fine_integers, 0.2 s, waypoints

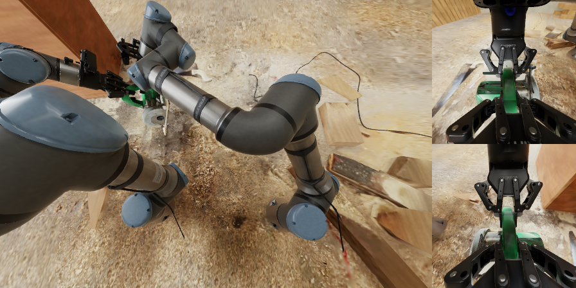R 513 390 271, -23 55 -80, 92 39 0, 31. L 496 429 281, 28 -65 -71, -92 -39 0, 31. Camera 68 5 765, 35 4 -93, 6 -100 -2
51307,39034,27105,-14237,-21332,-4687,3058,49575,42894,28081,21420,-14198,8899,3068

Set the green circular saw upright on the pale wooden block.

51286,39131,27118,-14127,-21277,-4734,31,49450,43009,27796,21361,-14250,8859,6487
